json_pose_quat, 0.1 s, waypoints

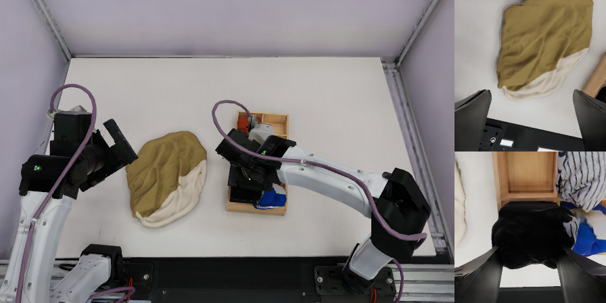R 220 -34 111, 46 4 -89, -9 -99 -10, 51. L 214 278 221, 64 3 -77, 43 -84 32, 86. Camera -171 13 947, 50 1 -87, 2 -100 0
{"right": {"position": [0.220, -0.034, 0.111], "rotation": [0.036, -0.970, 0.057, -0.235], "gripper": 0.051}, "left": {"position": [0.214, 0.278, 0.221], "rotation": [0.080, 0.902, 0.269, 0.329], "gripper": 0.086}}

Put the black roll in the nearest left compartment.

{"right": {"position": [0.222, -0.031, 0.101], "rotation": [0.027, -0.973, 0.050, -0.222], "gripper": 0.010}, "left": {"position": [0.214, 0.278, 0.220], "rotation": [0.080, 0.902, 0.268, 0.329], "gripper": 0.087}}
